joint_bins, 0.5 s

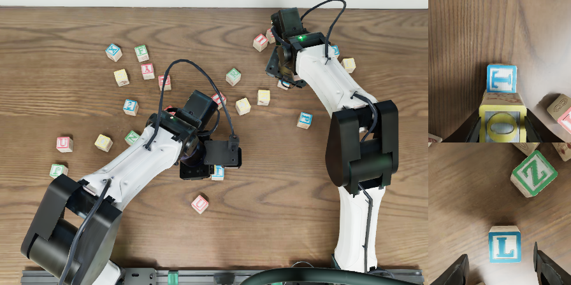R joints 13 131 106 -46 12 36, 513 -168 67, 34 -13 -93, -41 -91 -2, 48. L joints -31 98 62 -44 17 57, 259 36 79, -1 -32 -95, -100 -1 1, 30. Camera 24 36 911, 33 -2 -94, 0 -100 2

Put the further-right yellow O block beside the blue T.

128 129 129 128 128 128 127 128 128 128 128 128 128 60
